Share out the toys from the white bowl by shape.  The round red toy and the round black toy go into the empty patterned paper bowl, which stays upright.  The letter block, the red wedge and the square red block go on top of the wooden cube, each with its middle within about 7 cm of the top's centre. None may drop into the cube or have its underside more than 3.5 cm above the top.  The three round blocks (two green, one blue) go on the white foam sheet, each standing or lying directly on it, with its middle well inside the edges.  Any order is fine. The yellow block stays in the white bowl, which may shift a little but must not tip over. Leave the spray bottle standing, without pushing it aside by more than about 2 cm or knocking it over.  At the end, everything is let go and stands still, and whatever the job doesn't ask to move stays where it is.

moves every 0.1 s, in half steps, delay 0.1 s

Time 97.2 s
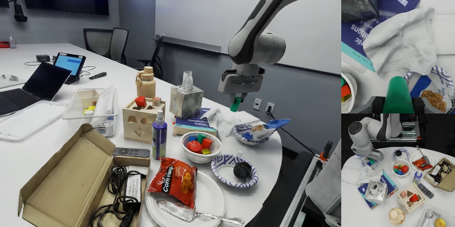C526 R575571434499600494590504544029e603438358

R554532586500500482500
R553538588500500484500
R557542594500500486500
R552540582498500486500
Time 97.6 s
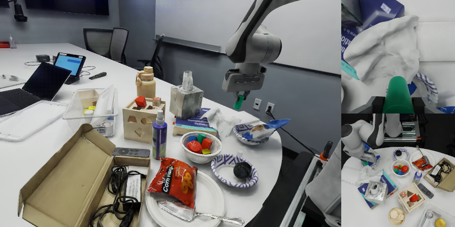C526 R582572444501600494590502544029e596441363

R554546582498500486500
R554552584496500486500
R557558590496500486500
R550556579496500486500
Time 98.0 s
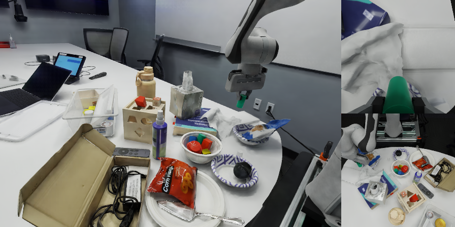C526 R588575454502600493590501544029e590446369

R550562581497500488500
R550568581497500488500
R554574586497500488500
R547568573495500491500
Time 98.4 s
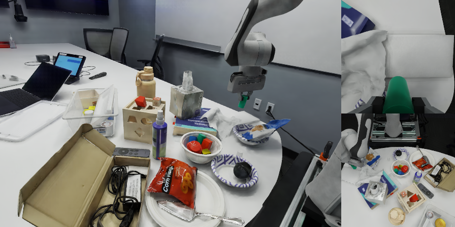C526 R594579464504600493590500544029e587452378

R551572575495500491500
R551576577493500491500
R554578580493500491500
R547574571495500491500
